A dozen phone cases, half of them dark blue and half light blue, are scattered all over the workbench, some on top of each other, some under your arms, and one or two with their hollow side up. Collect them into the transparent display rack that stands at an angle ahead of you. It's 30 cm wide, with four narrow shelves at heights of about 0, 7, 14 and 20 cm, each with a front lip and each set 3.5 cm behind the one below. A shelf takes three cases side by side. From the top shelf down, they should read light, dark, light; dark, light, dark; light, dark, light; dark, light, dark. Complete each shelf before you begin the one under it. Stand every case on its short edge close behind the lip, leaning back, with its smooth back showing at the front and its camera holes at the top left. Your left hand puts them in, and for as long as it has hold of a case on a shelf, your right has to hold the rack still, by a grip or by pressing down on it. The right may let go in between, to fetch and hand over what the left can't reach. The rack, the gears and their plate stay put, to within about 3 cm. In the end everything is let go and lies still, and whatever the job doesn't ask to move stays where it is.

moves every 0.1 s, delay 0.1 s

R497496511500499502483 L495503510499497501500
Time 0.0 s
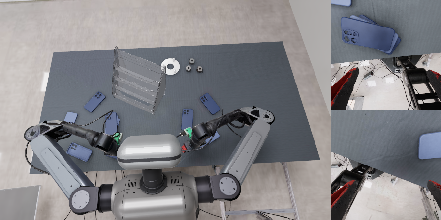C571 R533749275495599486591510540098 L437745268507599490600492494098

R495491521500497504482 L491506522499494502500
R491483542502498507490 L482511541498490503500
R488476557503497511500 L474514553497489503500
R487471566504498514500 L469516561497489503500
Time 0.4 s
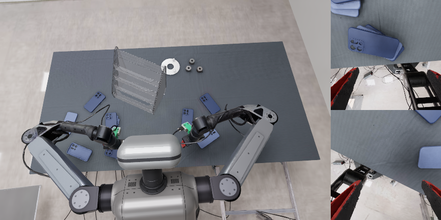C571 R529746284488598484586519547081 L433748279506599488600494498098

R487470567504499516500 L469517561497491503500
R487470568505498518500 L471517562498493503500
R487470567506498519500 L473516561498494502500
R486471566508498519500 L473516562498495502500
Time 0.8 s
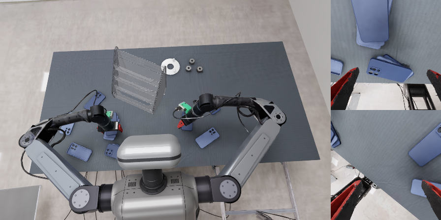C571 R521735310465593487575536555081 L420754303503599485600498507098

R484471565509496520500 L474516562498496502500
R484472564512495519500 L478517551498496501500
R483472563514496518500 L483518541499496501500
R482473561515496517500 L492518523
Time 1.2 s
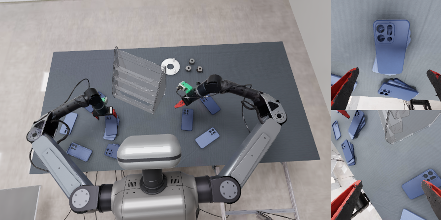C571 R515724335441581496559546566081 L409761324502599483599500511098

R481473562517496517500 L499517510
R481474561519497515500 L501511503
R481475560520498513500 L500505502
R484480545516498509500 L499501502
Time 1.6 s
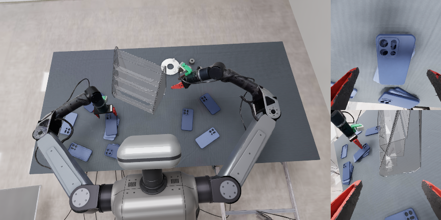C571 R508713360423563512544538581081 L408766328502598482599500512098

R487486531511499506500 L499500502
R491493514505499503500 L499499503
R494498504 L500499503
R496500499 L500499502
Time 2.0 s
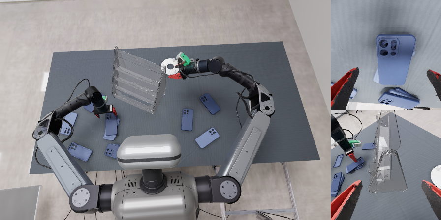C571 R505708371419555520541530586081 L407766328502598482599500512098

R497500499 L500500501
R498501499
R497500499
R498500500
hold
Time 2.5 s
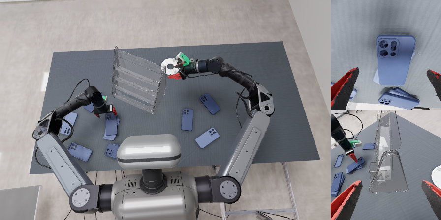C571 R504708371419555519541530586081 L407766328502598482599500512098

hold
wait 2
R494504502500500500494 L500506501500500500495
R488507505500500500494 L501513502500500500495
R479512505 L503523502
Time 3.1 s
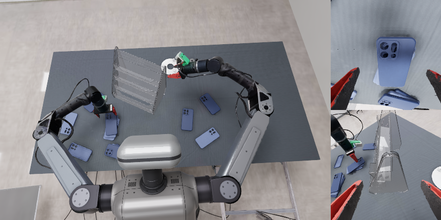C571 R503708372419555519541530586078 L407767329502599483599500513096

R474514506 L505530502
R477513503 L504527500
R483510502 L503521499
R491506501 L502513499
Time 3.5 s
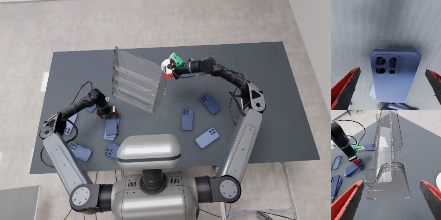C571 R495713374418555519540530586076 L408777330502599483599500513094

R495504502 L501509499
R498502501 L501504500
hold
R500500500500500500463 L501501499499500499463
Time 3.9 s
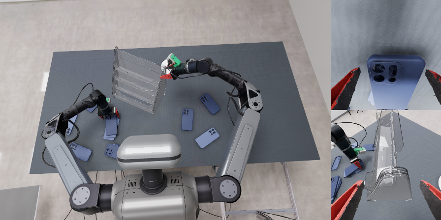C571 R493714374418555519540530586076 L408780330502598483599500513094

R500500501500500500463 L501500499499501499464
R500500500500500500477 L501500499500500500477
R500500500499500500488 L501500499500500500487
R500500500500500500488 L500500499500501500487
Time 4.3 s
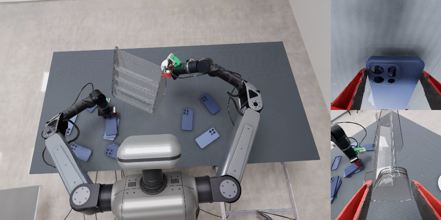C571 R493714374418555519540530586051 L408780330502598483599500513071

R500500501500500500488 L500500499500500500487
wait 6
L499491500
L498482499
L502468503502501499490
L504456509506503499490
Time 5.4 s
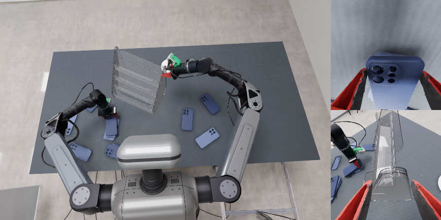C571 R494714374418555518540530586051 L409777329503598482599499512071

L515449520515508498490
L524448527523512496490
L530446531527514495490
L531445531526513495490
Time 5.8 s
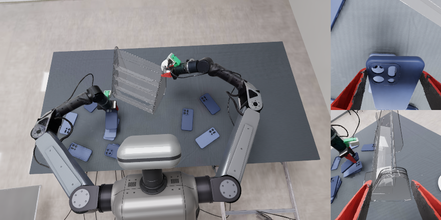C571 R494714374418555518540530586051 L417755339506599510600495496071

L534445531526512495490
L536445531525511494490
L536445530524510494490
L535444531523509494490
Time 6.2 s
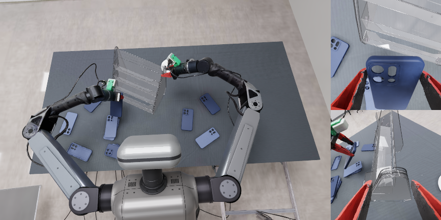C571 R494714374418555518540530586051 L430734353516589542598493480071

L535444531522509494490
L535445531522508495490
L535445530521507495490
L536445529520508495490
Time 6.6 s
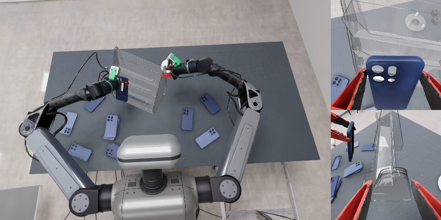C571 R494714374418555518540530586051 L441716365525574562595494468071

L536445530520507495490
L535446532519506495490
L533460533514505496490
L530471535510503498490
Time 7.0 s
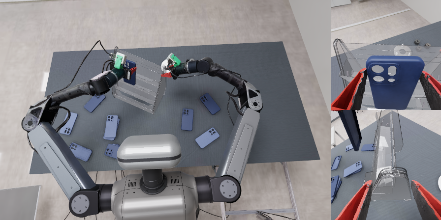C571 R494714374418555518540530586051 L455694379537551577591498458071

L523490530505501499490
L519503523
L511507513
L505508506
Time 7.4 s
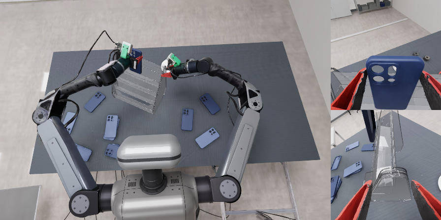C571 R494714374418555518540530586051 L461692388538548579590500457071

L502502502
L500499502
L500497502
L500497501
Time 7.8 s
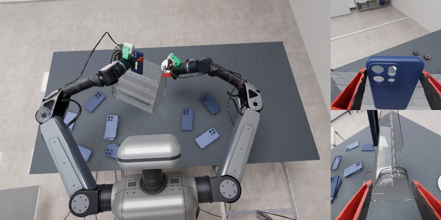C571 R494714374418555518540530586051 L462695389538548579590499457071

L500497501
L501497501
L500497501
L500497501
L500498500
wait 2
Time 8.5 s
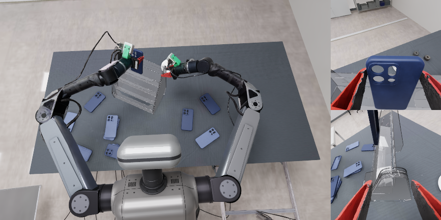C571 R494714374418555518540530586051 L462694389538548579590500457071

hold
L501505501
L501509502499500501490
L501520502496500502490
L501529503493499503490
L501531501492499504490
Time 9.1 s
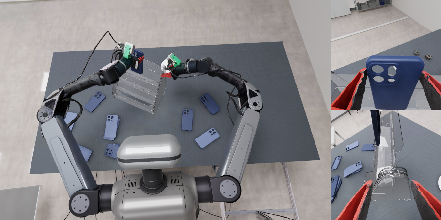C571 R494714374418555518540530586051 L462697390537550578590501457071

L501527500492500504490
L501519500494500502490
L500512500497500501490
L500506500
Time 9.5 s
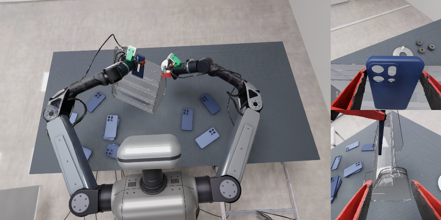C571 R494714374418555518540530586051 L462706390535558573590500457071

L499504500
L499503500
L499503500
L499502500
L499502500
hold
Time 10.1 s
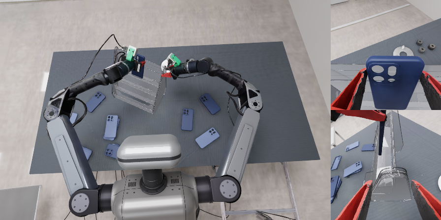C571 R493714374418555518540530586051 L462707390535559573590500456071

L500501500500499500514
L500501499500500500508
L501500499500500500505
hold
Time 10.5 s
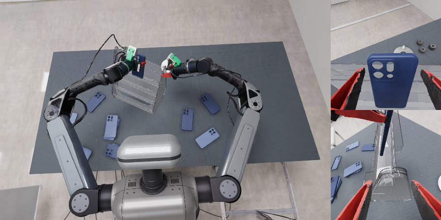C571 R493714374418555518540530586051 L462707390535559573590501457080

hold
hold
L496494495
L492488490
L484493478498499500519
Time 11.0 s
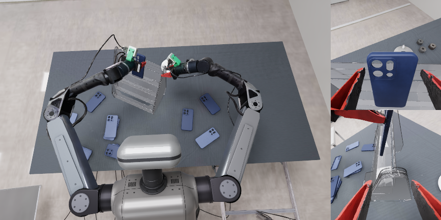C571 R493714374418555518540530586051 L462707389535559573590500457079

L474498471496498501519
L466522464490497503511
L461539462485495504500
L459547460483494504500
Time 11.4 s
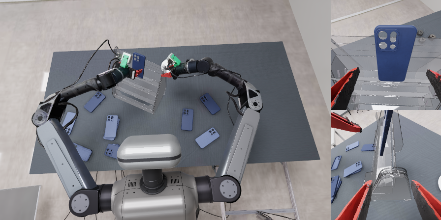C571 R493714374418555518540530586051 L454709377531566568591499459097

L459548459483494505500
L459546459483494505500
L460546460482493505500
L459546460481492506500
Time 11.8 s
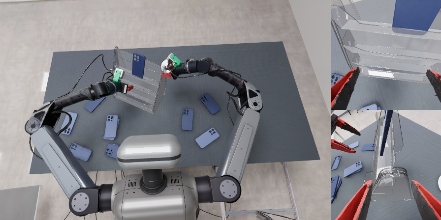C571 R493714374418555518540530586051 L439728360522583552594496467097

L460546459481492506500
L460546459480491506500
L460547459479490506500
L461545460479489506500
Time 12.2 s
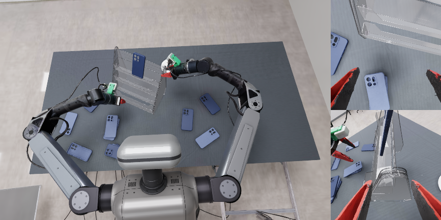C571 R493714374418555518540530586051 L424746343510595528598496479097

L462545460479489507500
L470539470484491505500
L479534478488493504500
L489525489494496502500
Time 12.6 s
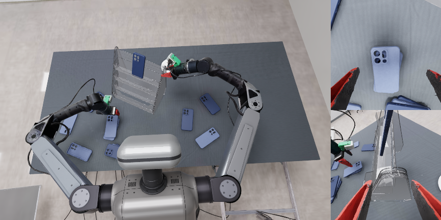C571 R493714374418555518540530586051 L413763329501600504600499492097

L497518496
L500509500
L499503501
hold
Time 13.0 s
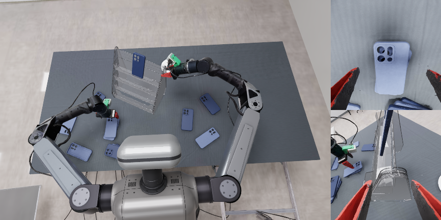C571 R493714374418555518540530586051 L410769326500600499600500495097

hold
L500507502
L500514502
L500524501
L500530501500499500500
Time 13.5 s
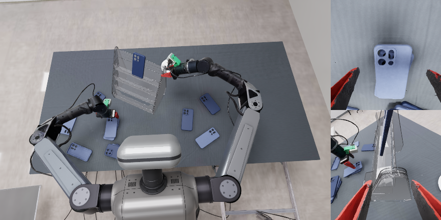C571 R493714374418555518540530586051 L410772327500600500600500496097

L500527500
L501521499
L501513500
L501509500
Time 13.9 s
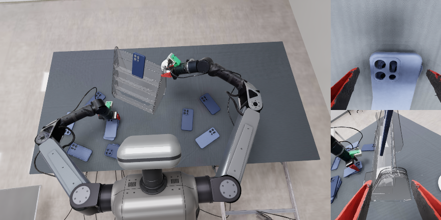C571 R493714374418555518540530586051 L410781327500600500600500497097

L501505500
L501502500
L501501501500500500460
L500500501500500500460
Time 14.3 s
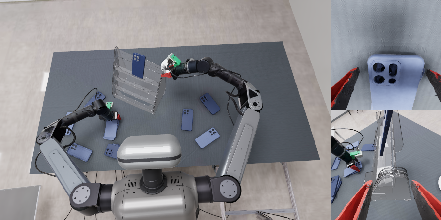C571 R493714374418555518540530586051 L410783327500600500600500497091

L500500500500500500474
L500500500500500500487
L500500500500500500487
L500500500500500500487
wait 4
L499491499
L498482499499499500490
L500468503502500499490
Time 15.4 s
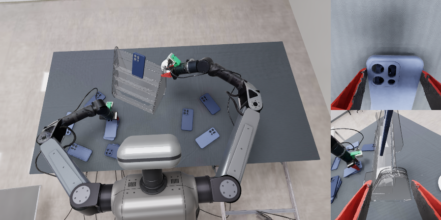C571 R493714374418555518540530586051 L410782327500600499600500497071

L501456510506501498490
L507448521514504496490
L512446531521506494490
L516444536524508492490
